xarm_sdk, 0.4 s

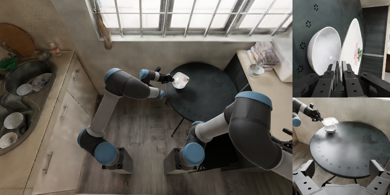R 84 -670 1085, 79 39 -47, 44 -90 0, 85. L 635 -202 815, 14 -88 -45, 7 -45 89, 7. Camera -132 14 1828, 50 1 -87, 1 -100 0
right.set_servo_cartesian([83.7, -670.4, 1085.5, -179.6, -61.9, 25.6])
right.set_gripper_position(849)
left.set_servo_cartesian([635.0, -202.2, 815.1, 117.0, 0.1, 9.2])
left.set_gripper_position(69)

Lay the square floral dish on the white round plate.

right.set_servo_cartesian([83.6, -670.4, 1085.4, -179.7, -61.9, 25.7])
right.set_gripper_position(850)
left.set_servo_cartesian([631.1, -131.6, 857.1, 117.2, 0.1, 10.1])
left.set_gripper_position(3)
